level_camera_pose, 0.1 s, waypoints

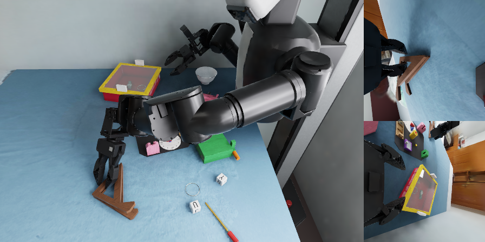R -81 610 1030, -79 56 -24, -31 -3 95, 92. L -275 704 426, -24 78 -58, 87 -10 -49, 31. Camera 724, 0 68 73, 100 0 0
R480653507421556476469497595092 L431676356476578442587490451031

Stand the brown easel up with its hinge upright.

L432677356477578442587489451026
